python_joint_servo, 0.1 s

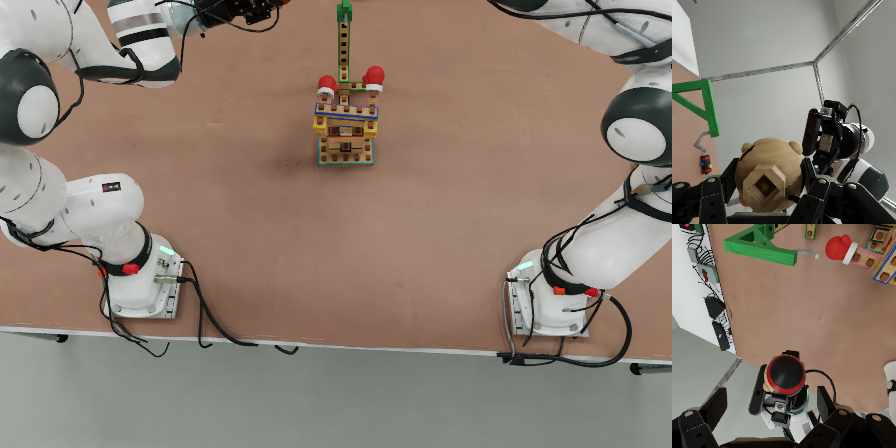R joints 47 8 1 -92 27 139 108, 465 83 521, 21 67 -72, -91 -13 -39, 89. L joints 17 -9 -32 -141 -118 96 57, 468 156 461, 16 -97 20, -21 17 96, 66. Camera -307 -3 1138, 36 2 -93, 5 -100 -1
right.servo_j([0.827, 0.133, 0.020, -1.604, 0.465, 2.432, 1.893])
right.gripper.move(0.089)
left.servo_j([0.299, -0.159, -0.567, -2.463, -2.053, 1.670, 0.989])
left.gripper.move(0.066)

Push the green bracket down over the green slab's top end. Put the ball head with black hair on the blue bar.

right.servo_j([0.824, 0.190, 0.051, -1.568, 0.633, 2.460, 1.973])
left.servo_j([0.295, -0.210, -0.558, -2.508, -2.107, 1.653, 0.985])
left.gripper.move(0.025)
